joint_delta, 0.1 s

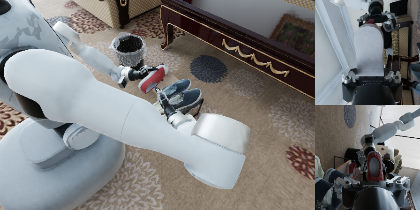R joints 22 30 -108 92 -50 7 53, 377 -137 341, 31 93 -20, -12 25 96, 100. L joints 22 -57 58 -64 51 -8 -67, 464 -62 359, 39 -84 37, 21 -32 -93, 77. Camera 11 -527 1003, 39 42 -82, 74 -68 1

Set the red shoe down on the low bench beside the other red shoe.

R489498501504497485519501 L500500500500500500500459
